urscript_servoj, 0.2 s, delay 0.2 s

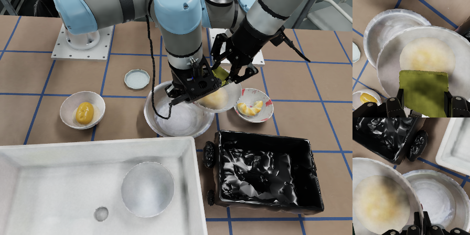R joints 118 -68 74 -97 -78 3, 495 96 270, -10 19 -98, 41 -89 -21, 8. L joints -89 -83 -102 -82 73 -124, 459 169 319, 6 -32 -95, 80 58 -15, 47. Camera 870 18 798, -50 6 -86, 1 100 6
servoj([2.0520, -1.1934, 1.2890, -1.6897, -1.3658, 0.0560]) # right
rq_move(233) # right
servoj([-1.5518, -1.4412, -1.7838, -1.4388, 1.2791, -2.1728]) # left
rq_move(117) # left

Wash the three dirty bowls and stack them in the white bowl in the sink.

rq_move(255) # right
servoj([-1.5568, -1.4318, -1.8742, -1.2916, 1.2704, -2.1997]) # left
rq_move(234) # left
